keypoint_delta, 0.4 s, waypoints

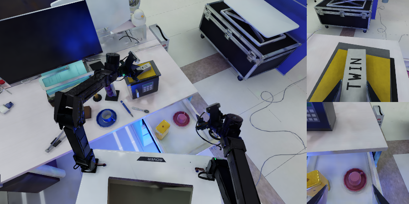R 266 732 352, -34 50 80, 92 1 39, 55. L -60 680 598, 74 43 52, 58 0 -82, 30. Camera 873, 2 87 50, 100 -2 0

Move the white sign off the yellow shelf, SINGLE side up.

R500500500504500502496500498 L499473496491506510503508489
